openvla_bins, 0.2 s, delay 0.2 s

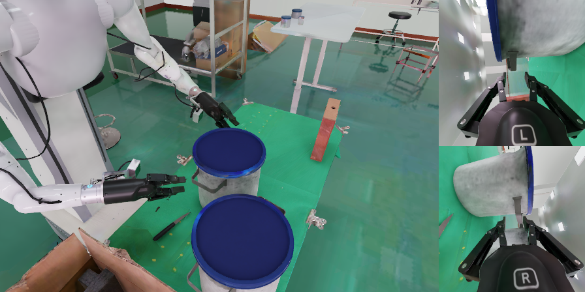R -123 126 855, 95 -6 30, 17 -70 -70, 46. L 64 -73 1080, 63 62 -47, -12 68 73, 50. Camera 841, 0 -77 -64

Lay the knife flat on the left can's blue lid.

120 145 136 155 108 160 117 127 117 135 129 128 128 134
